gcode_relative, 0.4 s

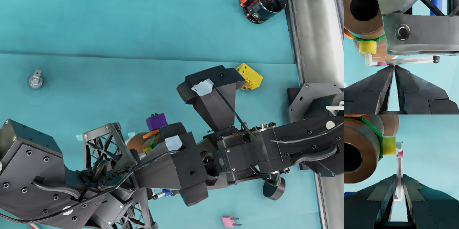R -77 -66 141, 2 -2 -100, 27 -96 2, 4. L -83 25 132, 15 -56 -82, -96 -28 2, 0. Camera -114 199 696, 19 -38 -90, -9 -92 37

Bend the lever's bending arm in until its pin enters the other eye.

T1 G91 G1 X0.0 Y-0.3 Z0.0 A-0.1 B0.0 C0.0 S0.0
T2 G91 G1 X0.7 Y-3.1 Z0.0
